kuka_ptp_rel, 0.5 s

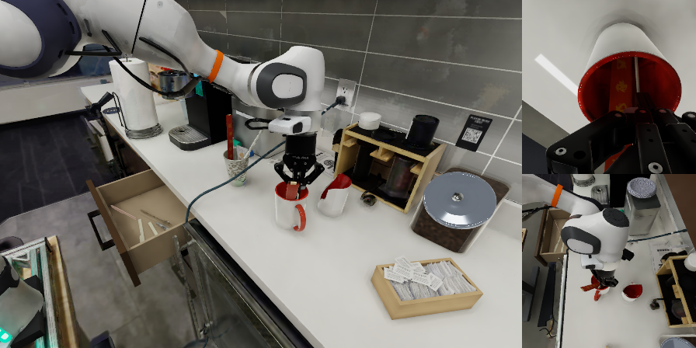R joints -8 34 -9 -82 -7 112 116, 655 -226 308, -15 -17 -97, 77 -64 -1, 2. Camera 245 -581 722, 52 65 -55, 78 -62 1

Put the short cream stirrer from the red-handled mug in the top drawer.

PTP_REL {A1 -0.55, A2 -3.55, A3 -0.84, A4 5.66, A5 -0.01, A6 -9.08, A7 -2.51}
GRIP(0.0)
